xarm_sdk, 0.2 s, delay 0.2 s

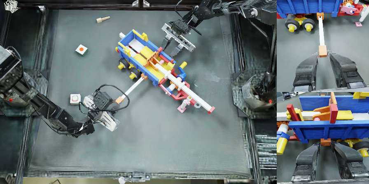R 140 -94 70, -67 61 -42, 67 74 1, 24. L -54 84 66, 62 -59 -51, -68 -73 2, 18. Camera -362 5 993, 35 0 -93, 1 -100 0
right.set_servo_cartesian([139.8, -94.5, 70.0, 178.3, -65.0, 139.4])
right.set_gripper_position(333)
left.set_servo_cartesian([-53.7, 84.3, 66.0, 177.4, -59.4, -40.5])
left.set_gripper_position(251)

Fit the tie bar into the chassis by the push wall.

right.set_servo_cartesian([139.8, -94.5, 70.2, 178.6, -65.0, 139.2])
right.set_gripper_position(0)
left.set_servo_cartesian([-44.1, 74.3, 66.0, 177.9, -59.6, -40.7])
left.set_gripper_position(0)
